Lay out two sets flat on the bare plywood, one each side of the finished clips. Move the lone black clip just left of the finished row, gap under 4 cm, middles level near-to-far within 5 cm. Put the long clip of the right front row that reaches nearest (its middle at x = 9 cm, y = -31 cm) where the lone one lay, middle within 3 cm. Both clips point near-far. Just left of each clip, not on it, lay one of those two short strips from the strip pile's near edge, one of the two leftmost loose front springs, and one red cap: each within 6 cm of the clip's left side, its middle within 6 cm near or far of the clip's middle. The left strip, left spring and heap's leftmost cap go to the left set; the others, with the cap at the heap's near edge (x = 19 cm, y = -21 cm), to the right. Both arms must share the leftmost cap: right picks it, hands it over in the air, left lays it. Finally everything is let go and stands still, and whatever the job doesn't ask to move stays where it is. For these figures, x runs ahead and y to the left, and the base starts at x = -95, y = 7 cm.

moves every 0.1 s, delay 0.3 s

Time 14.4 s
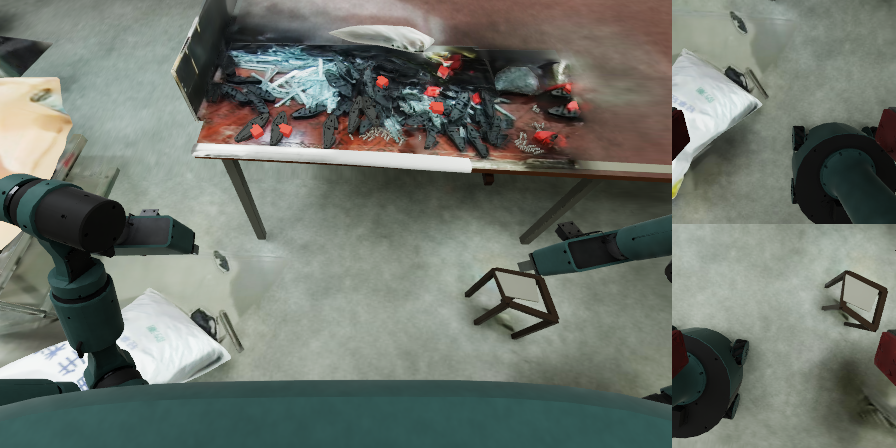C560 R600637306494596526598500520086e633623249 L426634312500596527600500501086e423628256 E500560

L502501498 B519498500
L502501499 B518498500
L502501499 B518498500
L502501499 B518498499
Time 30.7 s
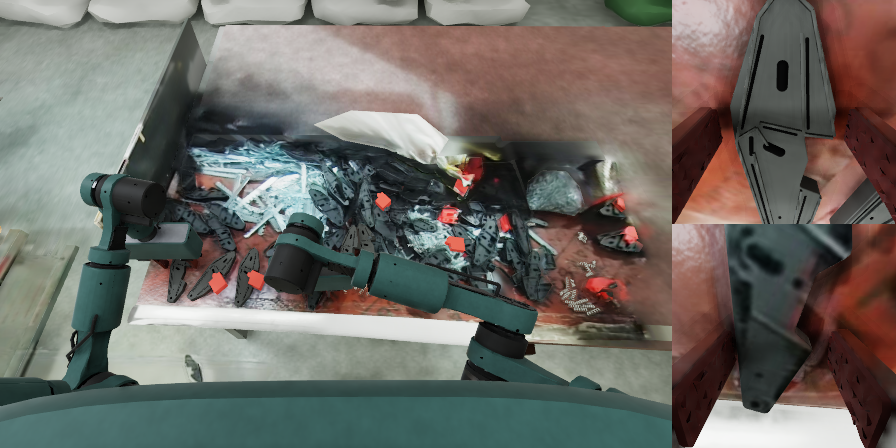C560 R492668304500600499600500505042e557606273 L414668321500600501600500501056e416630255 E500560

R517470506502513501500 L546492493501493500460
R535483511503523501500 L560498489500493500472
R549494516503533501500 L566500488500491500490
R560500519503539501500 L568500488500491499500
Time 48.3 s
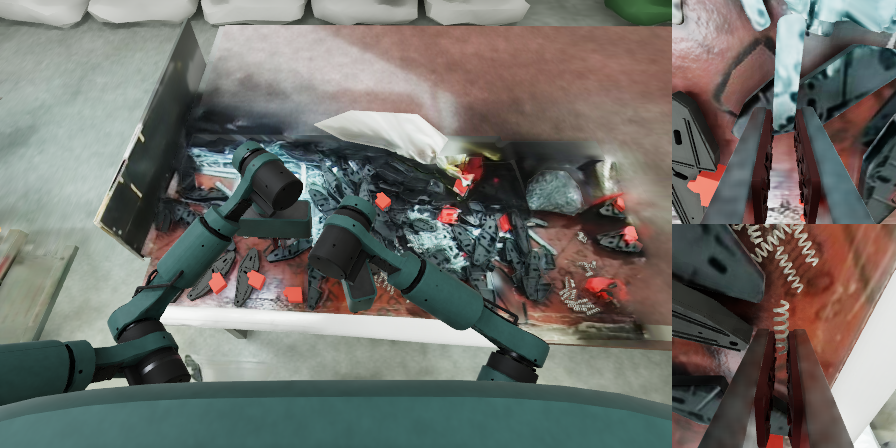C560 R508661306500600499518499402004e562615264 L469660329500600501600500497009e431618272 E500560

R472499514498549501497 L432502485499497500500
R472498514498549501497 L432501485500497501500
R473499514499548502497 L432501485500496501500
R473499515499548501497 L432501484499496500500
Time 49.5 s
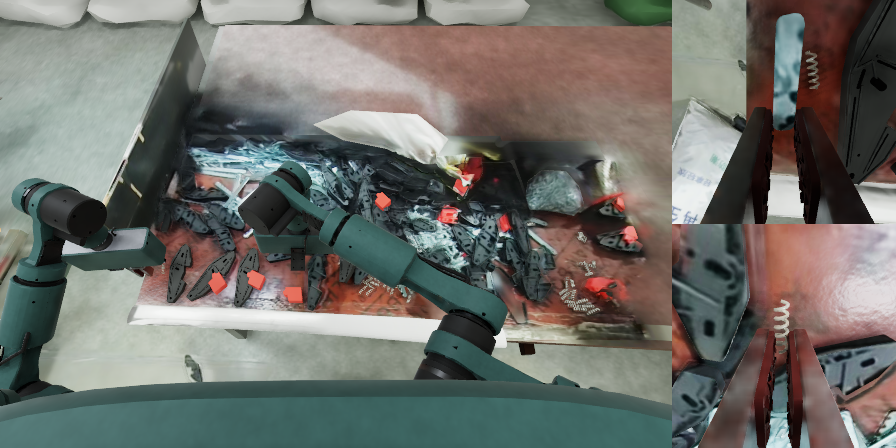C560 R482663321494600499400494499004e540593270 L400663313500600502600500509009e391631251 E500560

R500506500 L500505500
L500501500
hold
hold
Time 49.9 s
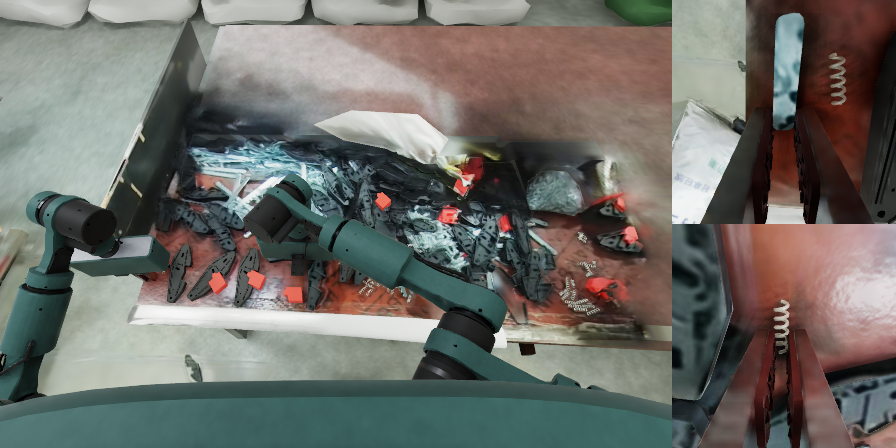C560 R482669321493600499400493500004e540592271 L399669313500600502600500509009e391631248 E500560

R500500500500500500514 L500500500500499500508
R500500500500500500509 L500500500500499500508
R500493500 L500493500500500500505
R500487500 L500486500
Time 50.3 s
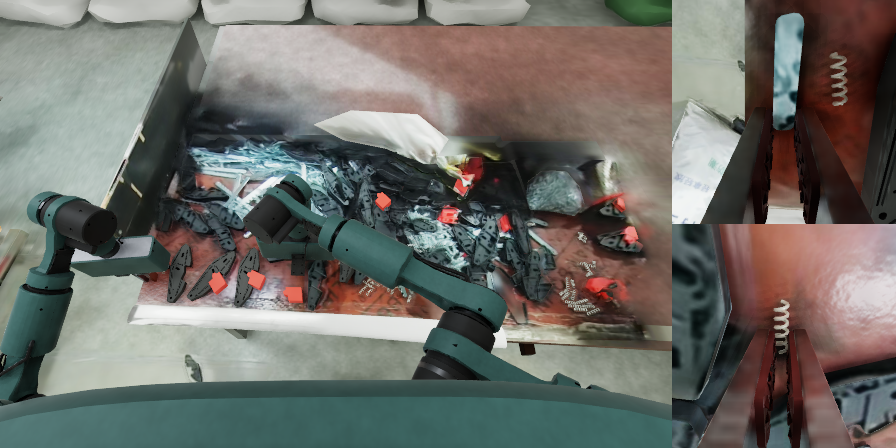C560 R482670321493600499400493500006e540592271 L399669313500600501600500509010e391631248 E500560

R500474500 L507478502
R500462500 L514473504
R506462505502498500530 L532482511501502500506
R513469508504496500530 L546494515500503500506
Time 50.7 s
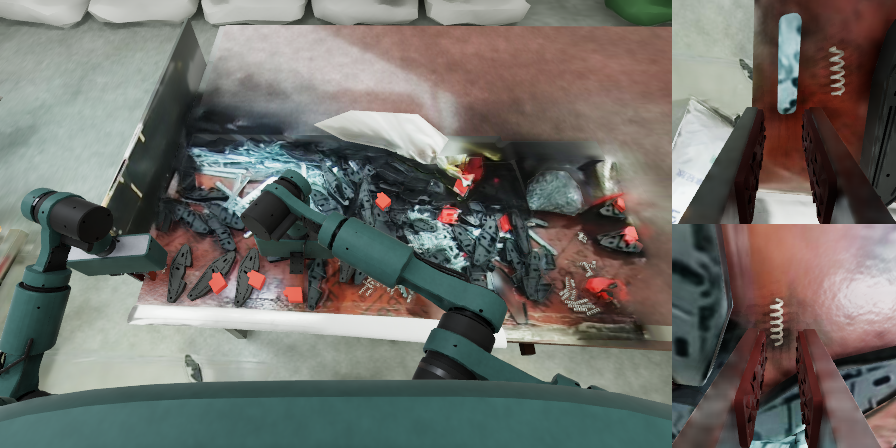C560 R481665321493600499400493500013e540592271 L399666313499600501600500510016e393631250 E500560

R528481516508491499516 L559498518500504500500
R539493524511488499500e528529503 L565499520501504500500
R550500529512486498500e537534503 L567499521501504500500
R556501533514483498500 L567498521500503500500
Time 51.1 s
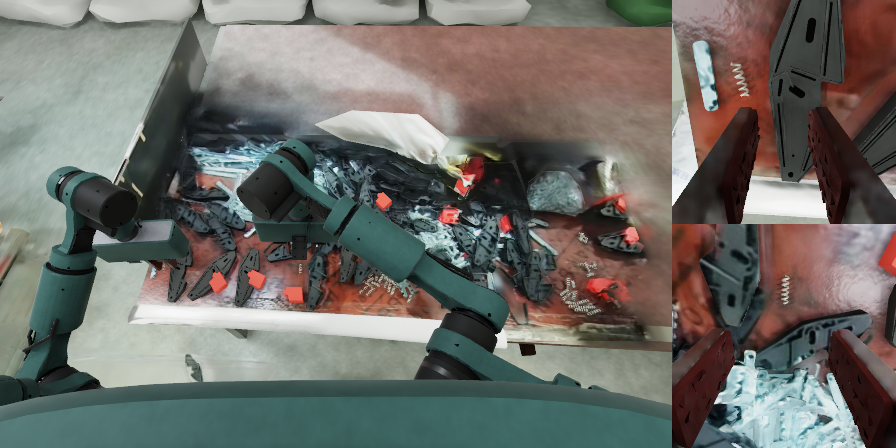C560 R485651324493600503400493494042e543595271 L415660317500600501600500507022e401629258 E500560

R557502534515483498500 L567498521500503499500
R557502533515483498500 L567498521500504499500
R553501531513485498500 L563498520500504500500
R549501528512486499500 L560497519501503500500
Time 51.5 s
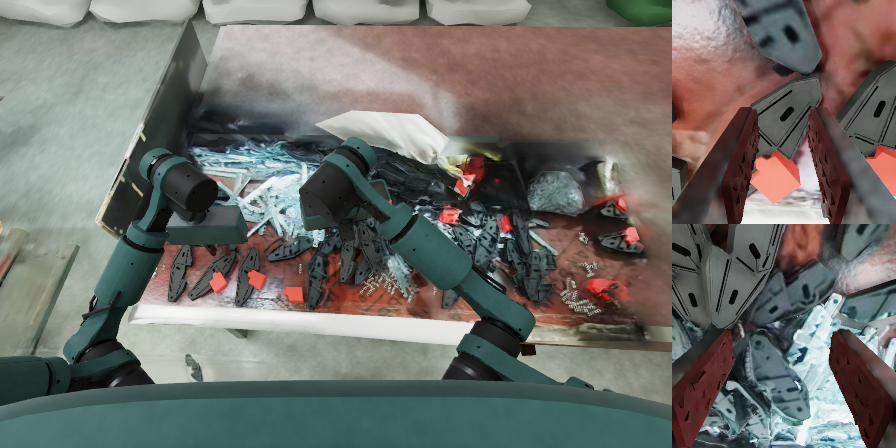C560 R506649337492597521405498470043e558608272 L443660326500600501600500502022e417624267 E500560

R538505522509490499500 L547501515501502500500
R530509517506494499500e522510494 L537504511500502500500
R518509510503497500500e510506495 L523506507
R510507505 L513506505
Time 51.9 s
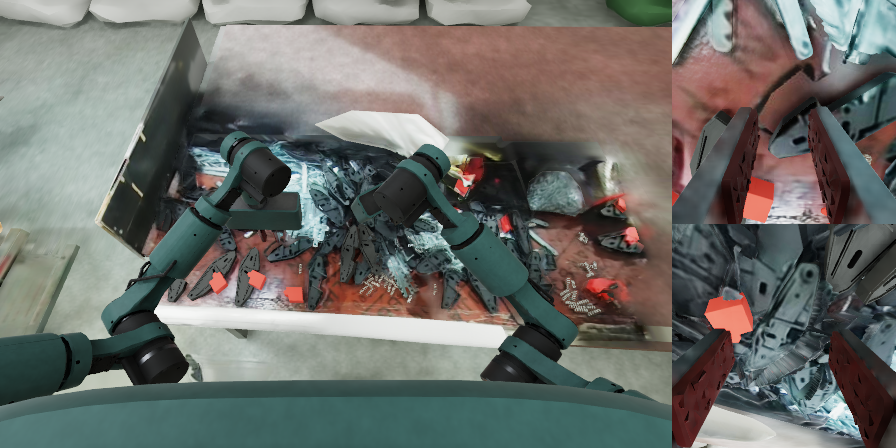C560 R527650350487592537414508450043e576618272 L468660334500600501600500497022e431616276 E500560

R504504502 L505504502
hold
hold
hold
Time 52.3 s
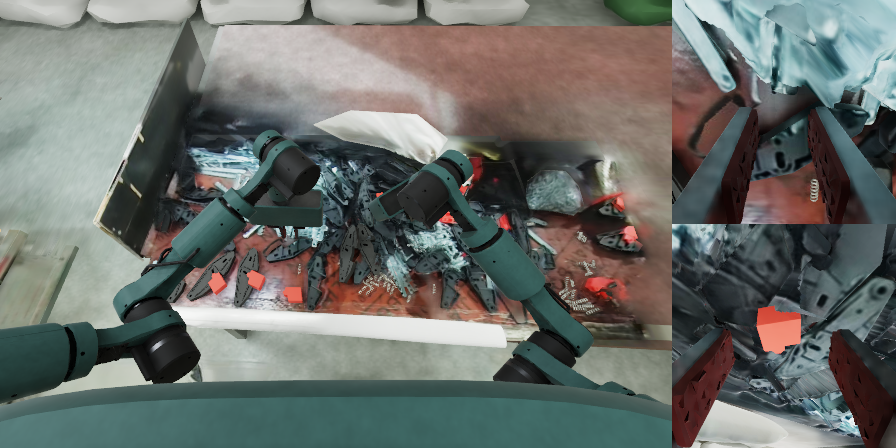C560 R533652354485590541416511447043e581620270 L476663337499600501600501496022e437611278 E500560

R499506503500498500500 L500506504
R499513507499497500500 L501511509
R499518509499496500500 L501512507
R498519509499496500500 L500511503
R499516506 L499507501
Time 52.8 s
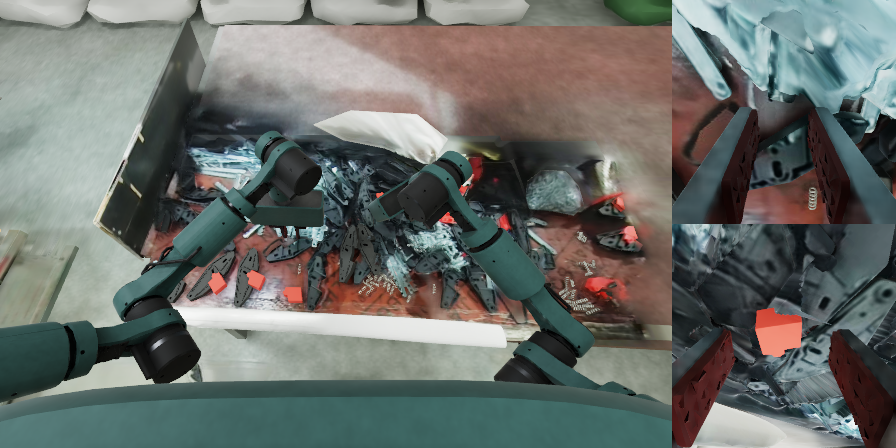C560 R533655355485590540417510445043e582621270 L477665339499600501600501496022e437611279 E500560

R499511505
R499505503500500500470 L500500496
R499501501501500500470 L500500493
R500500500501500500484 L500504495
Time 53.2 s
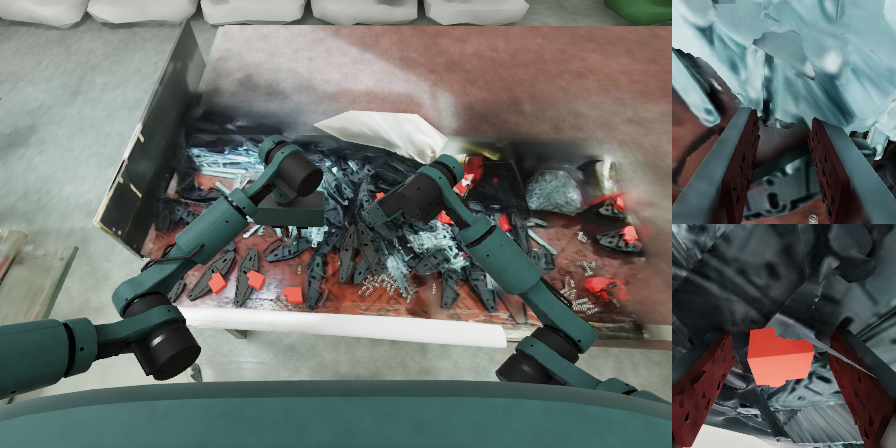C560 R532662358483591538419509442043e583620271 L477668340500600501600500496022e437610280 E500560

R501501499500500500484 L500508498
R500500499499500500484 L500506502
L499503504
L499501503
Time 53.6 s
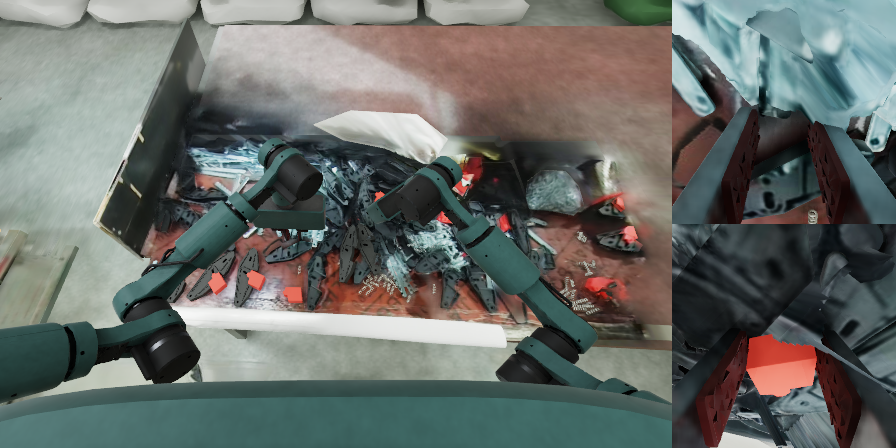C560 R532663358483591539419510442029e583620271 L478669339500600501600500496022e436611279 E500560

hold
L500500500500500500487
L500500500500500500487
hold
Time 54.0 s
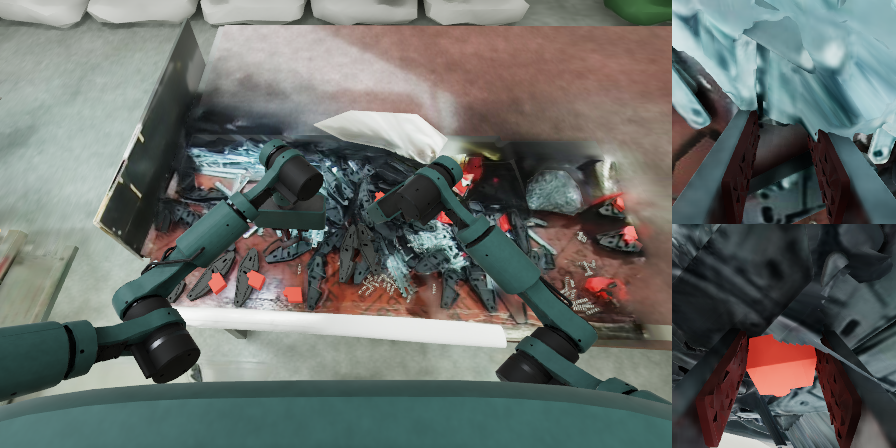C560 R532662358483591539419510442029e583620272 L478669339500600501600500496022e436611279 E500560

hold
L496498500
L492496499
L494491499
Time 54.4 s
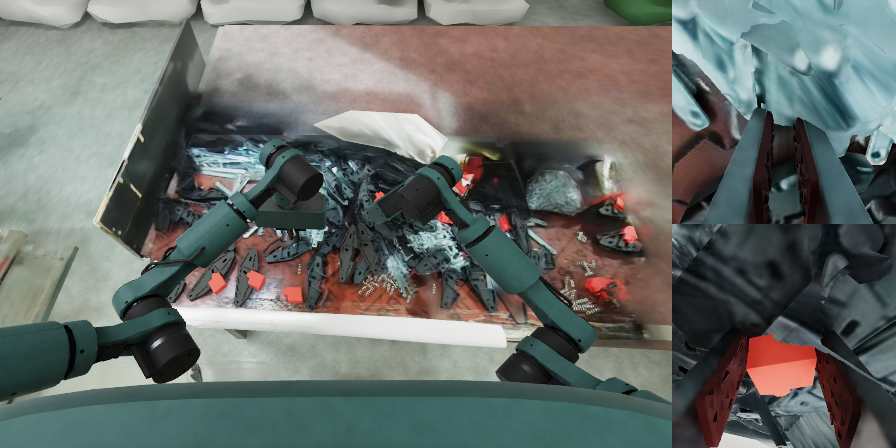C560 R532663358483591539419510442029e583620272 L478669340500600501600500496008e436611279 E500560

L498487500
L499489492
L499493483
L499496480
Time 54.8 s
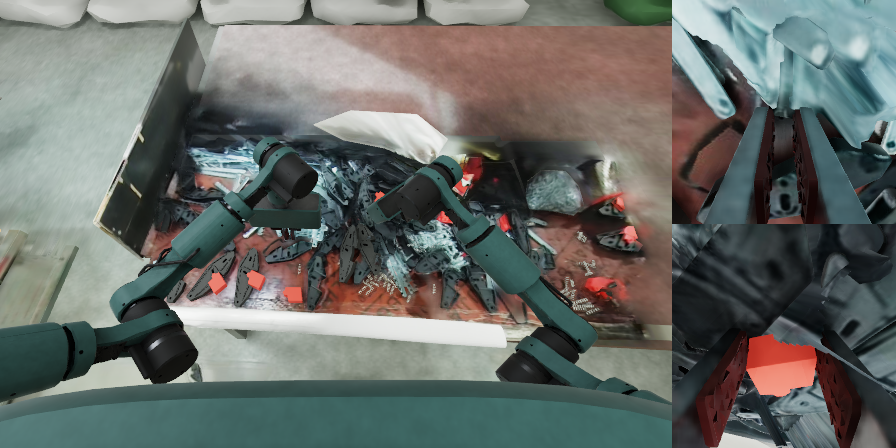C560 R532663358483591539419510442029e583620272 L475668339500600501600501496008e435612278 E500560

L499496483
L499498491
L500500497
hold
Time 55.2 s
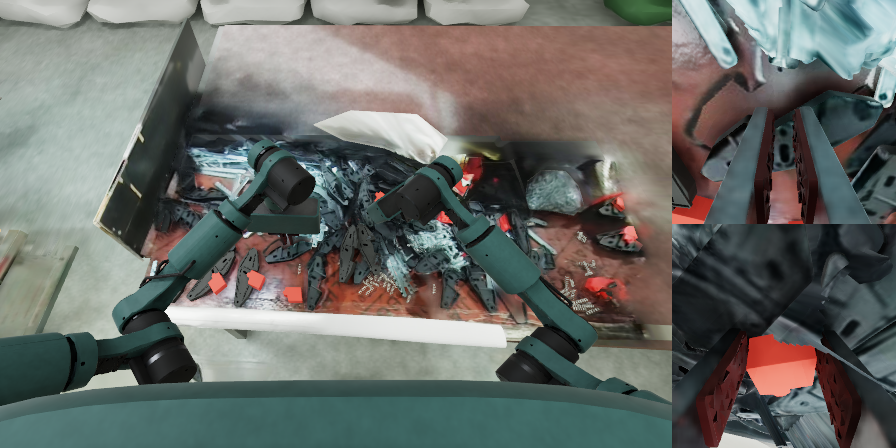C560 R532663358483591538419510442029e583620272 L475664333500600501600500496008e435615275 E500560

hold
L503499508501500500515
L506498516500500500515
L506497517500500500505
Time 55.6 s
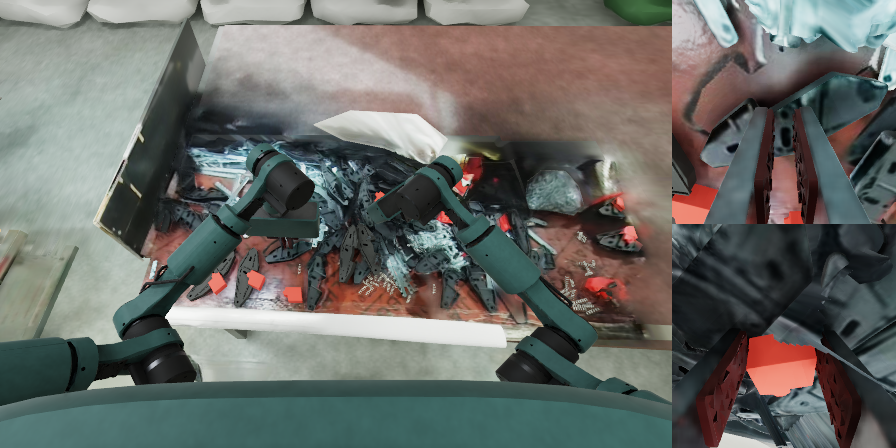C560 R532663358483591538419510442029e583620272 L475664331500600501600500496008e435615274 E500560

L506496515
L504498508
L502499503
L500500500
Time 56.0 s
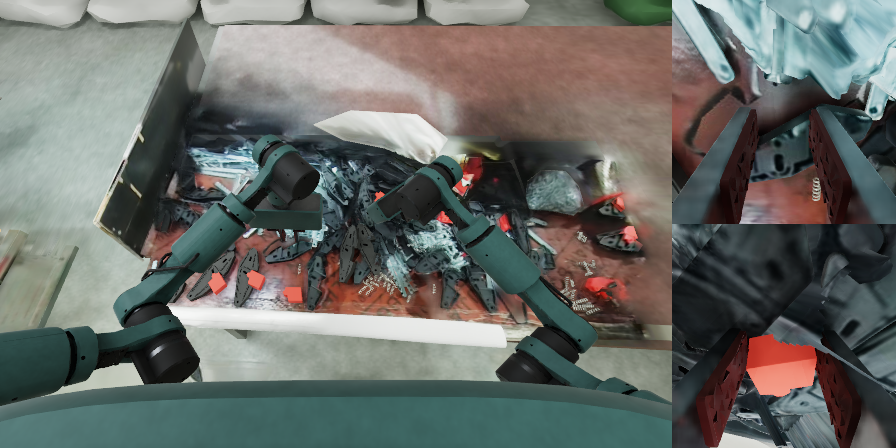C560 R532663358483591538419510442029e583620272 L476664337499600501600501496022e436612277 E500560

hold
hold
L498504501
L496509502500502500500
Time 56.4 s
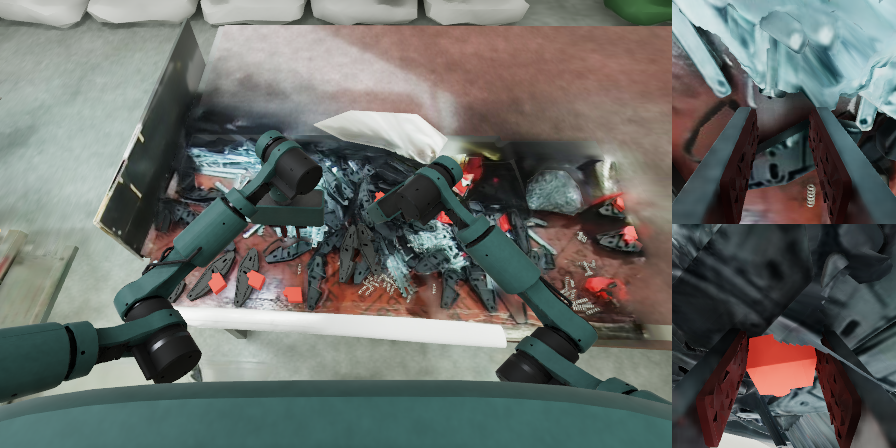C560 R532663358483591538419510442029e583620272 L477663338499600501600501496022e437611279 E500560

L497512501
L497513501
L498511500
L500509500
L500506502
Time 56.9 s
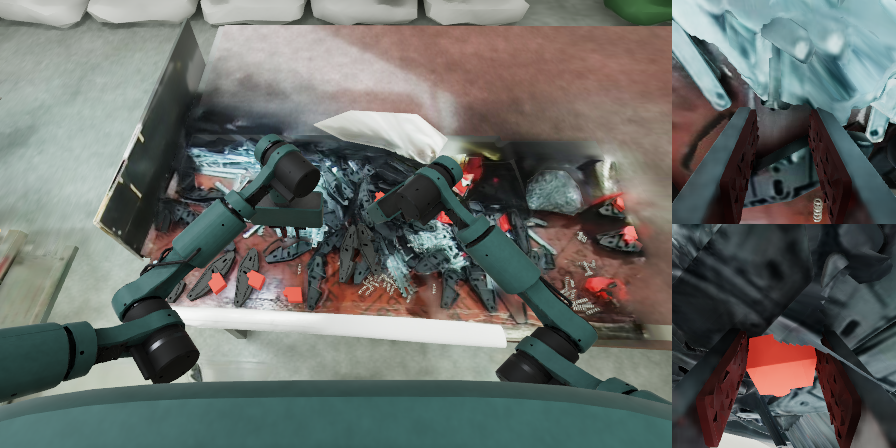C560 R532663358483591538419510442029e583620272 L476666339500600502600500495022e436611279 E500560

L500504503
L500502502
hold
L500501501500500500487
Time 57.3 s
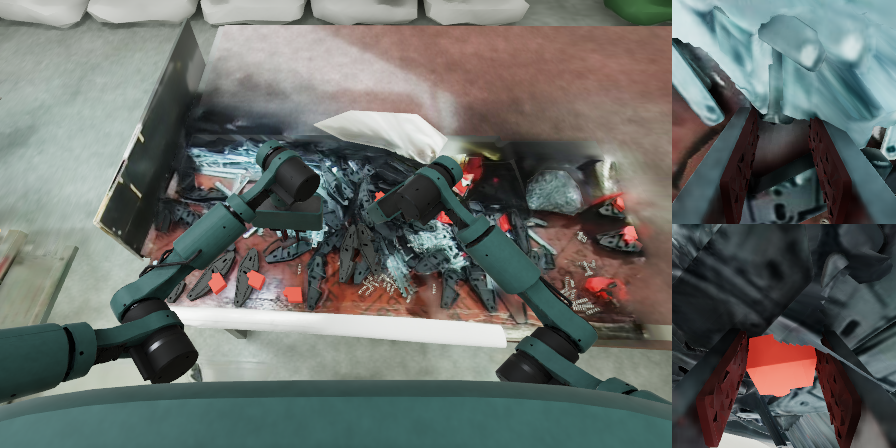C560 R532662358483591538419510442029e583620272 L476669339500600501600500494022e435612278 E500560

L500501501500500500487
L500500500500500500489
L499501500500500500490
L499501501500500500492
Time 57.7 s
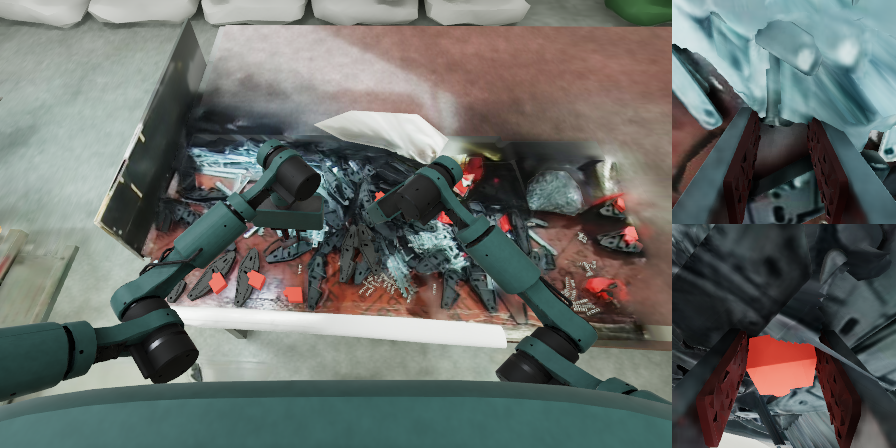C560 R532662358483591539419510442029e583620272 L477669340500600501600500493020e436611279 E500560

L500501500500500500495
L500501500500500500495
L500501500500500500495
L499498498500499500504
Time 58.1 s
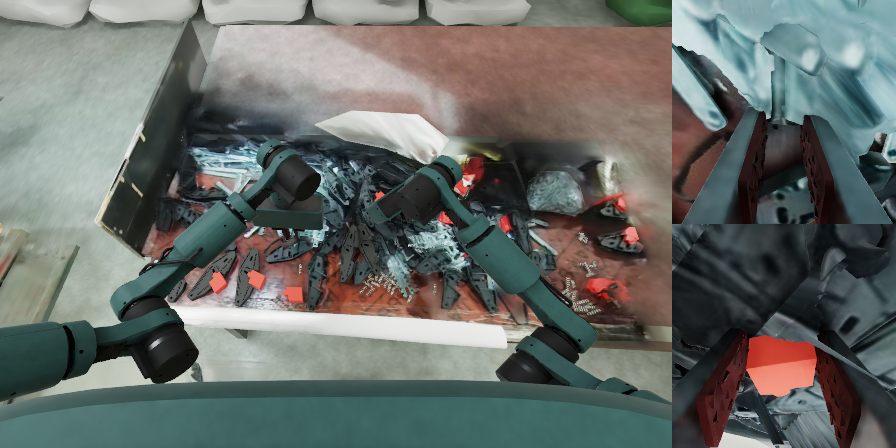C560 R532662358483591539419510442029e583620272 L476669340500600502600500493015e435611279 E500560

L498495496
L498492496
L499488498
L499488491
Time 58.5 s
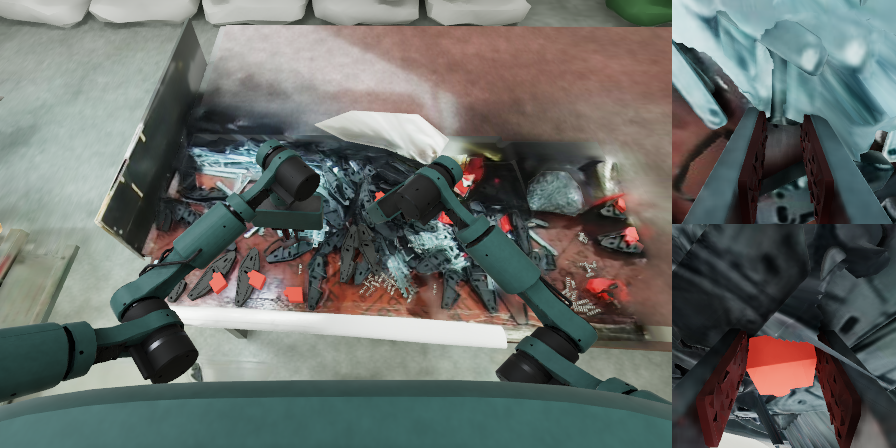C560 R532662358483591539419510442029e583620272 L476669339500600502600500494015e435612279 E500560

L499490482
L499495482
L499497486
L499499492
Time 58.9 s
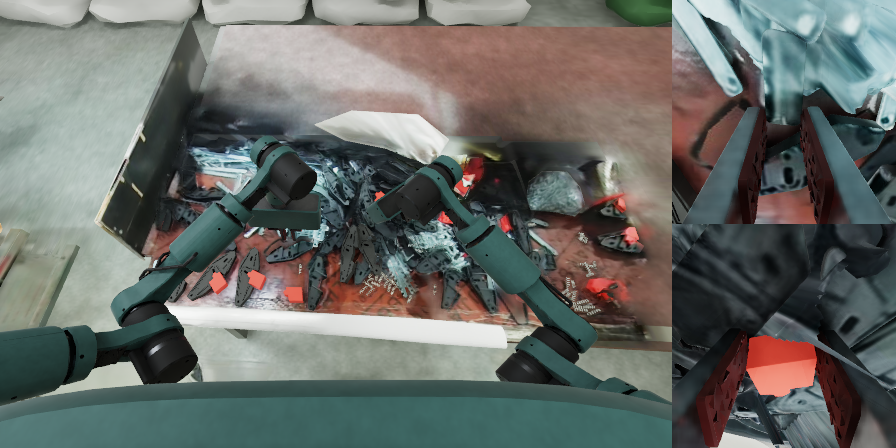C560 R532662358483591539419510442029e583620272 L475665336500600502600500494015e435613277 E500560

L499500497
L500500500
hold
hold
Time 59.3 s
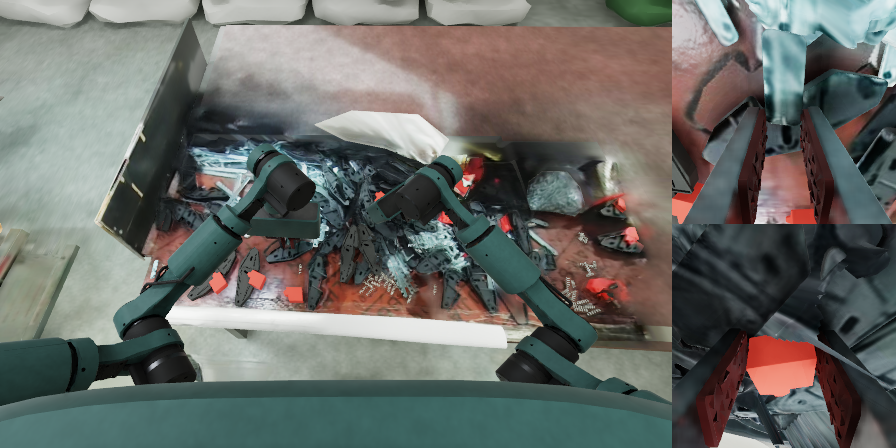C560 R532662358483591539419510442029e583620272 L475663331500600501600500494015e435616273 E500560

R500495500 L500495500
R500489501 L500491499
R498477499500499500490 L501493488500499500500
R496467497500497501490 L502497478500497500500
R488466489498491503490 L503501467500496500500
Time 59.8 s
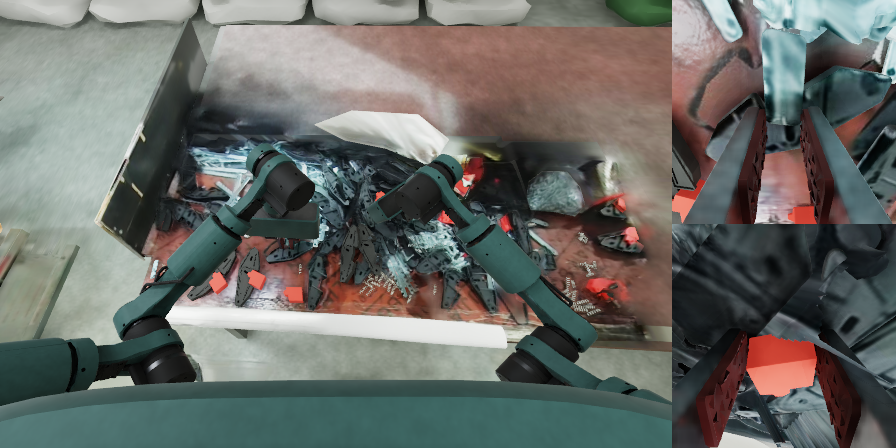C560 R533661358483591538419510442029e583620272 L475663331499600501600501494015e435616273 E500560

R483470482497486504490 L503501461500495500500
R482476481497485504490 L503507468499496499500
R484483483497487504490 L502512477
R488489488498491503490 L501518488
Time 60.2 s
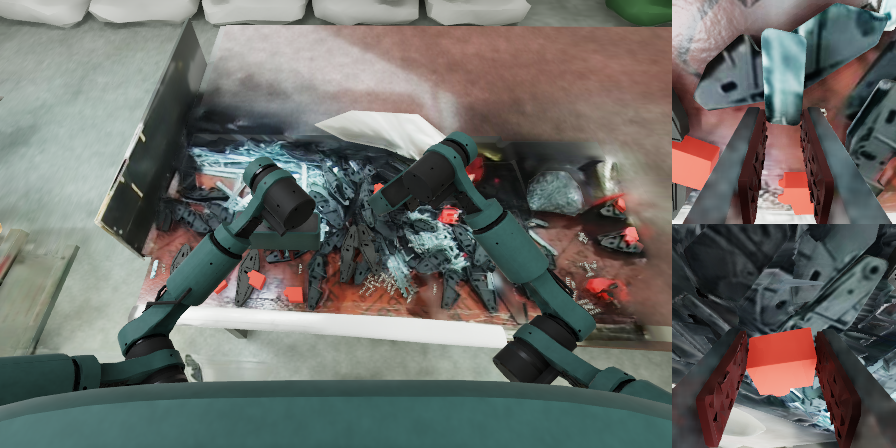C560 R529649355478591535425507434029e582617275 L476661321499600502600501499015e436620267 E500560

R493493493499495502490 L500522496
R497497497 L499517500
L499511500
L500505500
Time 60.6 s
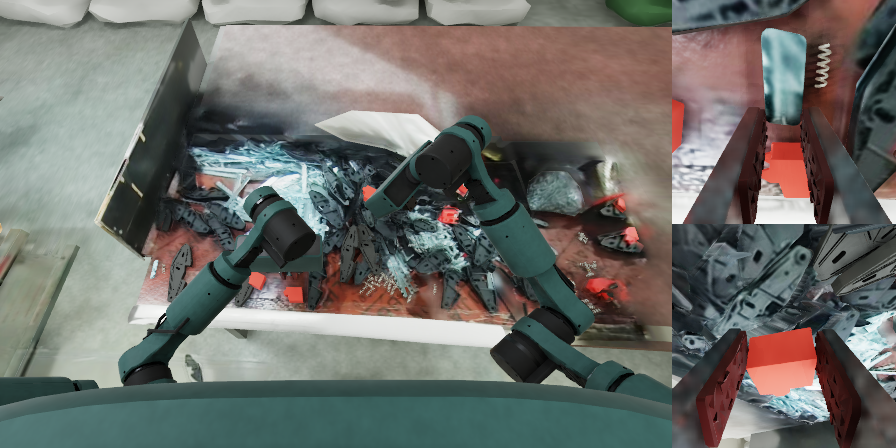C560 R524642349468591527437501422029e581616277 L477666313501600501600499502015e436624259 E500560

hold
hold
hold
R497500498 L500500500500499500514
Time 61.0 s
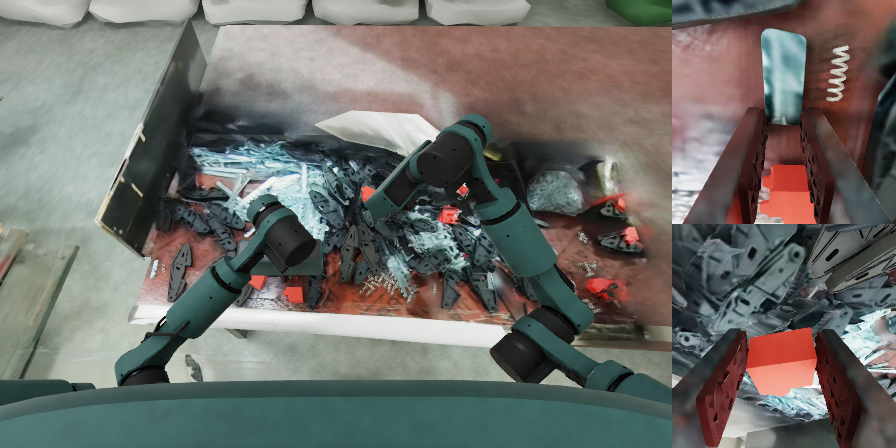C560 R523642348467591526438500422029e581616277 L477670313501600501600499502015e435625258 E500560

R493500497 L500500500500499500509
R485499494 L500493500
R478499492 L500485500
R469499488 L499469504499496500521
R463499485 L498455507498491499521
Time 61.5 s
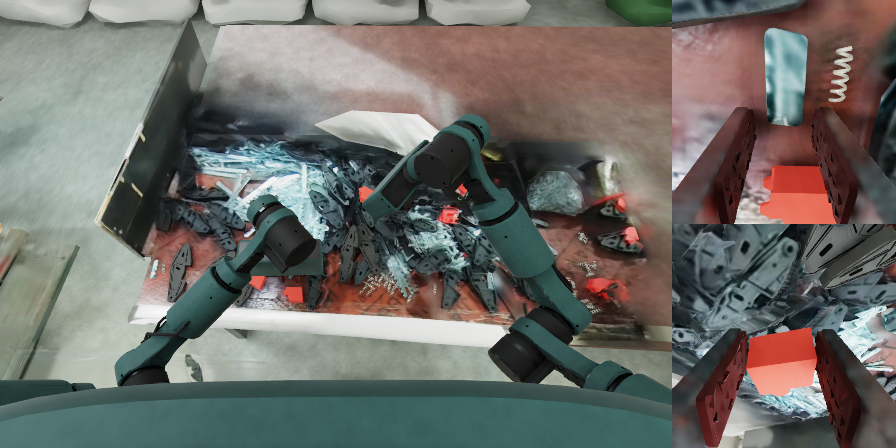C560 R521641347467591526438500421029e579616277 L477670313500600501600500503024e435624258 E500560

R460499484 L493451522494476496509
R460499484 L488452534490462495500
R466499486 L489455537490460494500
R470499488 L489456537490460494500
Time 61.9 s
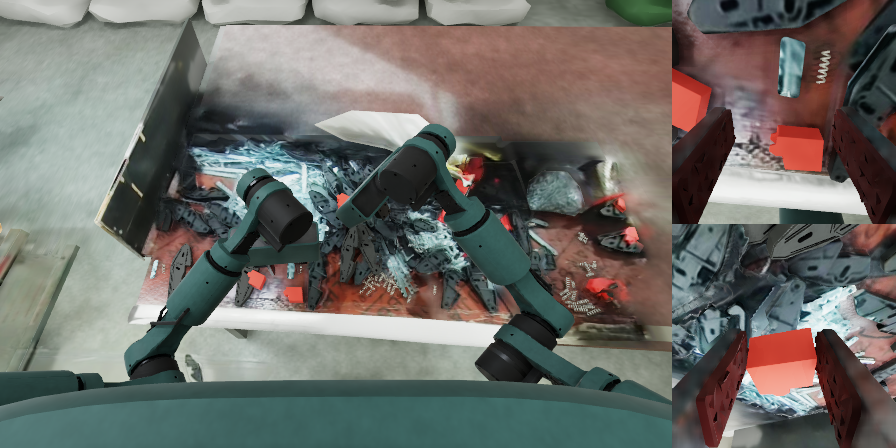C560 R508641342467591526438500421029e572614275 L475656315502600497599499516044e440619263 E500560

R477499491 L500466533492468495500
R482499492e484495493 L513474529495477496500
R488499495e488497494 L525487522497488498500
R492500497 L532495517499496499500
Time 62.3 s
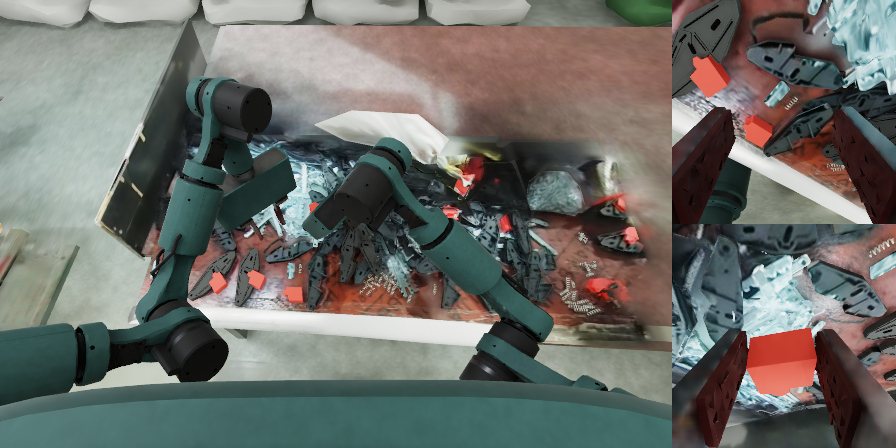C560 R494641336467591526438500421029e564612272 L470638330515598487573498568044e448604276 E500560

R497500499 L525499509
L515499506
L507500503
L502499501
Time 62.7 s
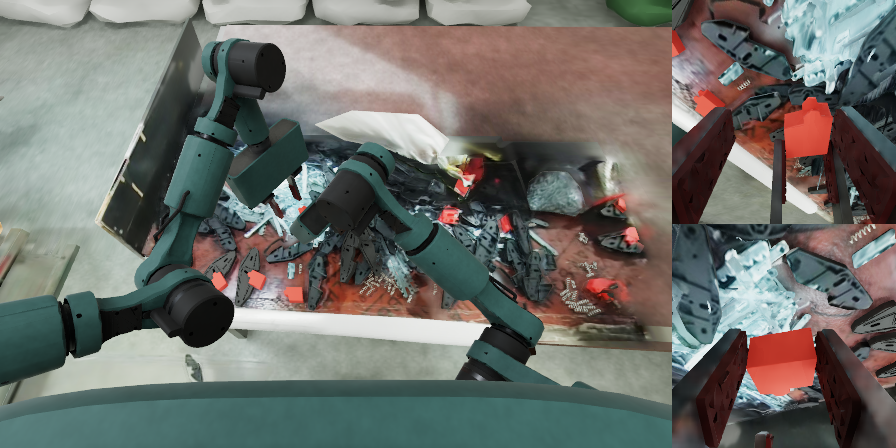C560 R490641334467591526438500421029e560611271 L479634338520597485561500579044e452594283 E500560

hold
hold
L502505498
L504510497
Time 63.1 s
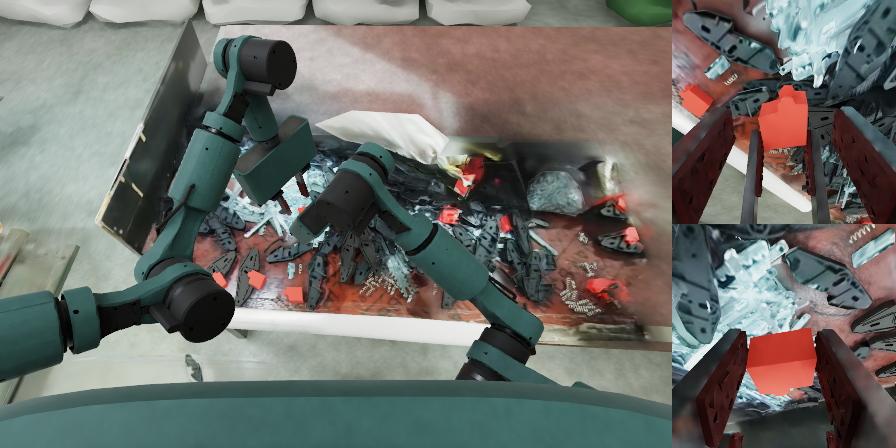C560 R490641334467591526438500421029e560611270 L482634340520597486561499579044e452592284 E500560

L505515497
L505519496
L504515496
L502511498
L501505499500500500468
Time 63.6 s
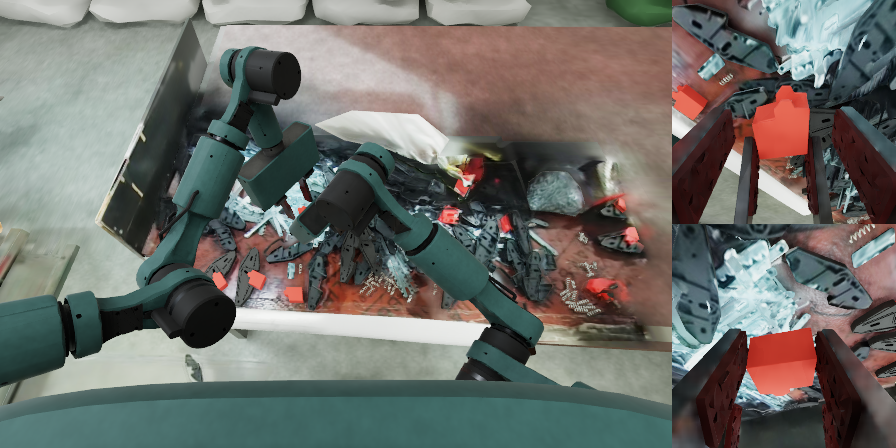C560 R490641334467591526438500421029e560611270 L484638339520597486561499579044e453593282 E500560

L500501500500500500468
L500500500500500500482
L500501500500500500484
L500501500500500500484e496503502
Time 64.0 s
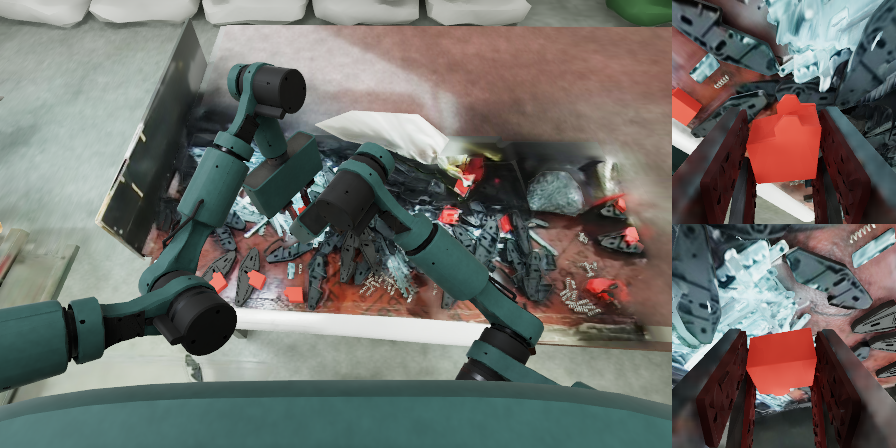C560 R490641334467591526438500421029e560611270 L485642338520597485561499579030e453595281 E500560

L500500500500500500484e496503502
hold
hold
hold
